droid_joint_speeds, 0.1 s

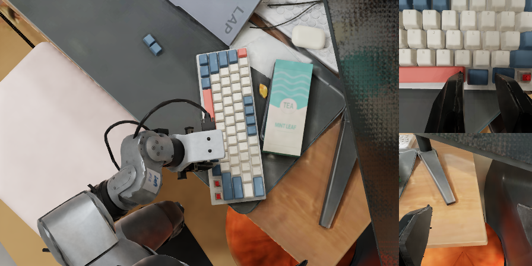R joints 28 -9 7 -46 8 26 6, 230 -134 96, 92 19 -33, 20 -98 -2, 80. L joints 6 11 0 -47 49 69 -69, 211 150 34, 56 -30 -77, -48 -88 0, 29. Camera 125 65 878, 11 15 -98, 82 -57 0

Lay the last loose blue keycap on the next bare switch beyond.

[0.00, 0.00, 0.00, 0.00, 0.00, 0.00, 0.00, 0.00, -0.02, 0.04, -0.03, -0.04, 0.03, 0.08, -0.03, 0.65]
